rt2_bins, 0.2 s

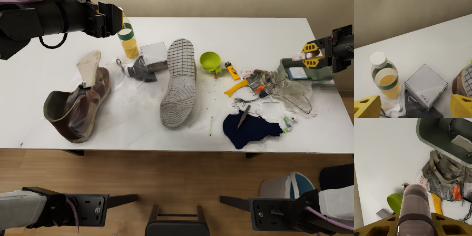R 426 -367 155, 50 36 -79, -74 -29 -60, 20. L 447 181 264, 78 -37 -51, -40 -91 4, 58. Camera 57 2 542, 39 1 -92, 2 -100 -1

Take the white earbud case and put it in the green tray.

0 135 111 121 122 132 111 214 137 135 126 132 131 141 98
